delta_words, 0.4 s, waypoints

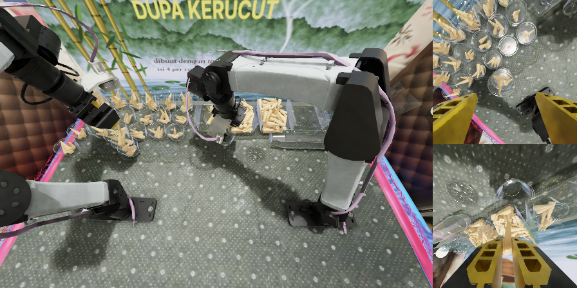R 53 432 364, 24 91 34, -85 2 53, 12. L -321 342 309, 16 97 19, 80 -1 -61, 90. Camera 557, -1 85 52, 100 1 0

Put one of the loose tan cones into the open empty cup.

R left 22 down 26 near 10 tipaway 5 ccw 12 tipright 2 close 6 L right 0 tipaway 0 open 1
